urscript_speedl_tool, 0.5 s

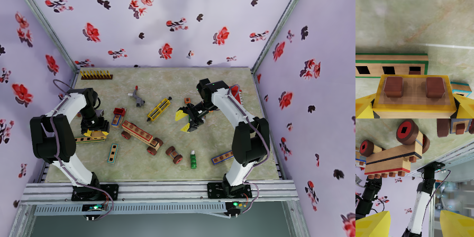R 28 725 373, -76 57 -31, 43 7 -90, 48. L -372 850 379, 2 97 -24, 99 1 11, 63. Camera 912, 2 88 48, 100 -2 0

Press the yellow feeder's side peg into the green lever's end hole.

speedl(in_tool([0.000, 0.000, 0.000, 0.00, 0.00, 0.00]), a=5) # right
rq_move(124) # right
speedl(in_tool([0.000, 0.001, 0.000, 0.00, 0.00, 0.00]), a=5) # left
rq_move(196) # left
